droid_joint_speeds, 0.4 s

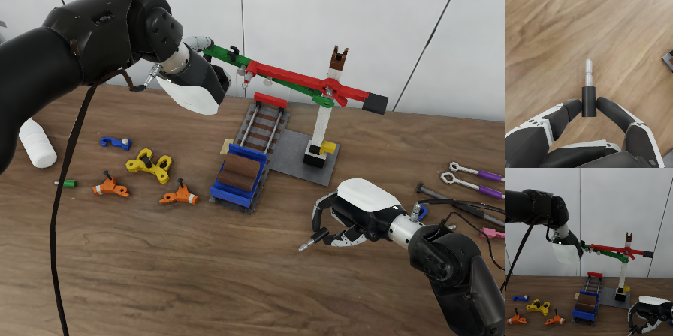R joints -25 -37 23 -1 -19 -3 44, 419 -145 48, -31 39 -87, 74 67 4, 14, tips -7 138 176, -5 173 171, -12 129 110, -34 125 105, -51 127 109. L joints -108 22 -131 43 119 -1 55, 650 86 260, 98 -13 -13, -11 17 -98, 12, tips 50 142 167, 47 175 162, 41 132 105, 62 128 97, 78 128 96. Camera 170 -50 759, 46 6 -88, 12 -99 -1

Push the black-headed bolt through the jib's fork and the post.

[-0.01, -0.01, 0.01, -0.01, 0.01, 0.01, -0.01, 1.00, 0.000, 0.000, 0.000, 0.000, 0.000, 0.000, 0.000, 0.000, 0.000, 0.000, 0.000, 0.000, 0.000, 0.000, 0.000, 0.00, 0.00, 0.00, 0.00, 0.00, 0.00, 0.00, 1.00, 0.000, 0.000, 0.000, 0.000, 0.000, 0.000, 0.000, 0.000, 0.000, 0.000, 0.000, 0.000, 0.000, 0.000, 0.000]
